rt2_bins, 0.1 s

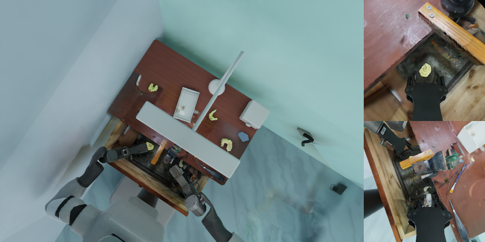R 286 -60 51, 22 42 -88, 94 -35 6, 23. L 273 176 -82, 41 -41 -82, -71 -70 -1, 62. Camera 450 41 1199, 5 3 -100, 54 -84 0

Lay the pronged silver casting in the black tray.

0 118 130 119 129 130 135 255 128 128 128 128 128 128 37
